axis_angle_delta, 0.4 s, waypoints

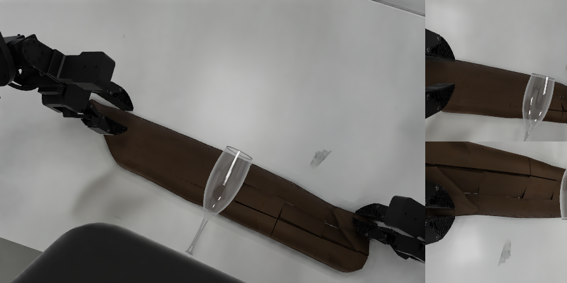R 255 -250 25, 6 50 -86, 99 -11 0, 9. L 290 228 72, -2 -53 -85, -99 -10 9, 32. Camera 144 4 966, 17 6 -98, 31 -95 0

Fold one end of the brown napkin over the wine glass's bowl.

right position: 0.1 0.1 0.0; rotation: -0.59 -0.08 0.81 0.7; gripper: 0.0
left position: 1.3 1.5 -0.1; rotation: 0.20 -0.44 -0.88 5.9; gripper: 3.2
